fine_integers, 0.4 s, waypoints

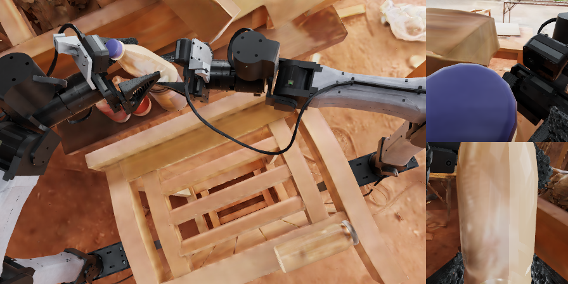R 299 37 376, 46 89 -6, 88 -44 18, 50. L 298 62 438, 26 -95 -16, -96 -27 2, 82. Camera -9 -8 890, 26 0 -97, -32 -94 -9
29893,3694,37571,-15519,-11488,-16270,5011,29752,6235,43767,15474,-11501,12919,8237

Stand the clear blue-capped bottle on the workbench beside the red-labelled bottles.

29722,3712,37771,-15493,-11472,-16294,3378,30612,6076,42667,15751,-11477,12847,3425
